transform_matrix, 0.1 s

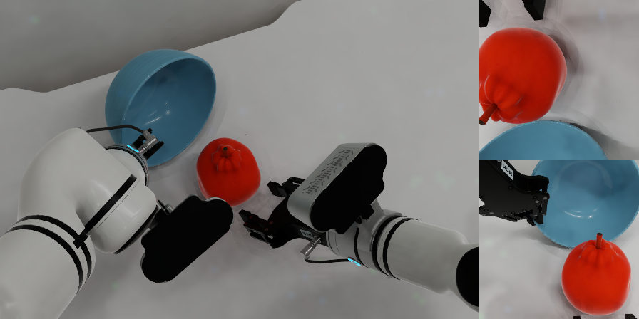R 417 -59 32, 65 36 -67, 44 -90 -6, 46. L 523 70 51, 52 -11 -85, -28 91 -29, 6. Camera 134 84 801, 41 -16 -90, -37 -93 0
right matrix: 0.620 0.442 0.648 0.417 0.260 -0.895 0.362 -0.059 0.740 -0.056 -0.670 0.032; gripper: 0.046
left matrix: -0.806 -0.282 0.521 0.523 -0.389 0.915 -0.107 0.070 -0.446 -0.289 -0.847 0.051; gripper: 0.006

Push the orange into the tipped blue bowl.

right gripper: 0.045
left matrix: -0.806 -0.286 0.519 0.522 -0.392 0.914 -0.106 0.070 -0.444 -0.289 -0.848 0.050; gripper: 0.000
